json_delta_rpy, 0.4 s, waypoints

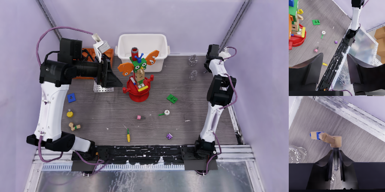R 555 -466 74, 46 -54 -71, -84 -52 -15, 14. L 212 111 426, 23 -88 -42, -76 -43 48, 57. Camera -171 7 968, 49 -1 -87, -1 -100 0

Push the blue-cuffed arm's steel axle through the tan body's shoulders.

{"right": {"position": {"x": -19.2, "y": 82.4, "z": 78.8}, "rotation": {"roll": -8.6, "pitch": -0.4, "yaw": 34.3}, "grip": 0.00}, "left": {"position": {"x": 48.3, "y": -87.7, "z": -14.5}, "rotation": {"roll": -0.8, "pitch": -2.4, "yaw": -2.1}, "grip": 0.68}}
